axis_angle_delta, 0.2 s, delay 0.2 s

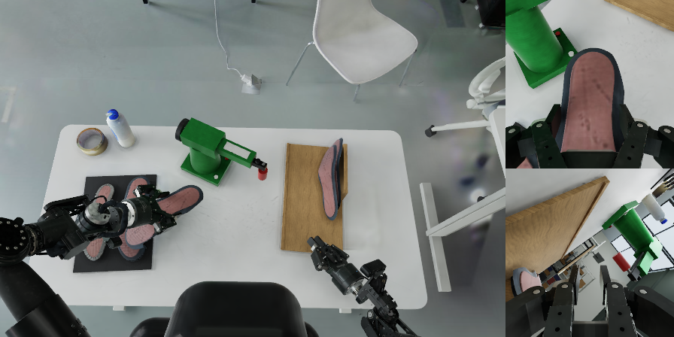R 316 -228 86, 78 56 -29, -29 73 61, 25. L 395 184 149, 41 -51 -76, -83 -56 -7, 69. Camera 67 -31 1179, 40 -1 -92, 2 -100 2

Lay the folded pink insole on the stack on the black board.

right position: 1.8 -3.5 -1.4; rotation: -0.74 -0.38 -0.56 9.4; gripper: 2.6
left position: 1.4 5.3 -1.0; rotation: -0.01 0.15 0.99 17.7; gripper: 5.2
